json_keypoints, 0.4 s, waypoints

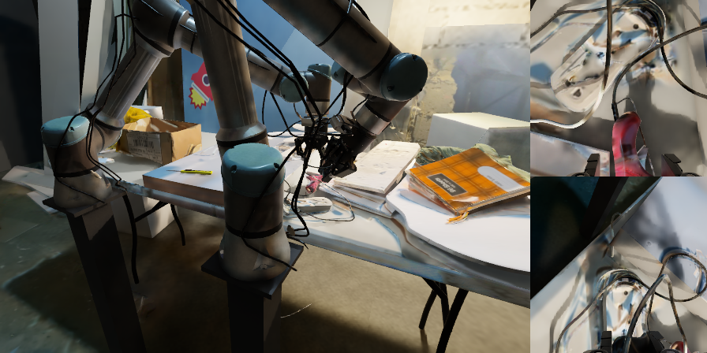R 307 -353 133, 0 53 -85, 74 57 35, 30. L 441 -275 95, -14 -5 -99, 2 100 -5, 52. Camera -420 -549 437, 81 43 -39, 47 -88 0
{"right": {"points": [307.5, -416.1, 235.3, 288.9, -367.2, 124.4, 326.0, -338.6, 142.1]}, "left": {"points": [457.9, -268.9, 214.2, 441.9, -238.8, 93.7, 440.6, -310.3, 97.3]}}

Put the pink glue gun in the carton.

{"right": {"points": [307.3, -415.9, 255.6, 299.8, -358.2, 150.2, 314.6, -346.8, 157.2]}, "left": {"points": [447.6, -278.2, 182.1, 438.2, -240.0, 63.1, 424.4, -310.7, 63.3]}}
